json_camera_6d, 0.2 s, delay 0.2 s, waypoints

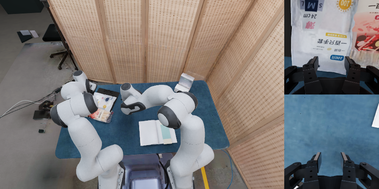R -112 114 1291, -1 51 86, 27 83 -49, 36. L -459 28 1351, 1 56 83, -18 82 -55, 50. Camera 1227, 0 -57 -82
{"right": {"position": [-0.112, 0.114, 1.291], "rotation": [0.964, -0.226, 0.142, 0.267, 0.828, -0.493], "gripper": 0.036}, "left": {"position": [-0.459, 0.028, 1.351], "rotation": [0.983, 0.145, -0.115, -0.184, 0.817, -0.546], "gripper": 0.050}}

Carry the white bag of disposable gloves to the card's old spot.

{"right": {"position": [-0.238, 0.078, 1.355], "rotation": [0.963, 0.224, -0.151, -0.270, 0.829, -0.490], "gripper": 0.036}, "left": {"position": [-0.536, 0.008, 1.421], "rotation": [0.956, 0.239, -0.170, -0.293, 0.782, -0.550], "gripper": 0.050}}
